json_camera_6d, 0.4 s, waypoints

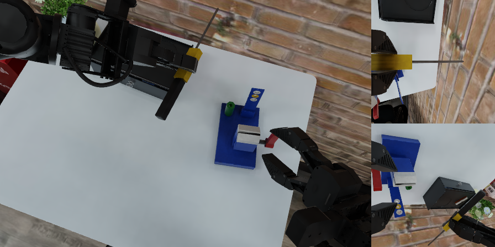R 177 43 629, -43 -46 77, 16 -89 -44, 54. L 2 -122 653, 61 7 79, 76 21 -61, 27. Camera 771, 0 -38 -93
{"right": {"position": [0.177, 0.043, 0.629], "rotation": [-0.886, 0.063, -0.458, 0.162, -0.885, -0.436], "gripper": 0.054}, "left": {"position": [0.002, -0.122, 0.653], "rotation": [0.203, -0.976, -0.076, 0.764, 0.207, -0.611], "gripper": 0.027}}

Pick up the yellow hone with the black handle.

{"right": {"position": [0.074, -0.015, 0.604], "rotation": [-0.770, 0.629, -0.106, -0.393, -0.599, -0.698], "gripper": 0.042}, "left": {"position": [0.017, -0.139, 0.662], "rotation": [-0.038, -0.999, 0.009, 0.795, -0.036, -0.605], "gripper": 0.000}}
